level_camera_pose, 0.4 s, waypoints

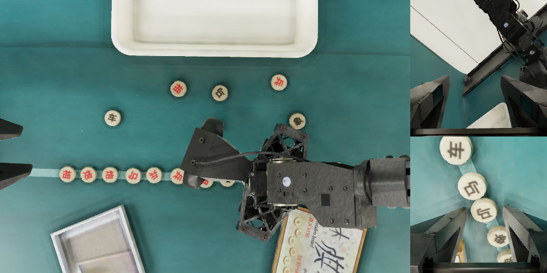R 86 847 -16, 1 100 0, 37 0 93, 32. L -186 547 14, 100 -2 -2, -1 71 -70, 45. Camera 863, -1 100 5, 100 1 0
R521712246501600500537500593032 L454637253600498498499571430045

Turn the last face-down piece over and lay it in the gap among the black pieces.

R528696250501600500542499591032 L453637253600498498499572430045
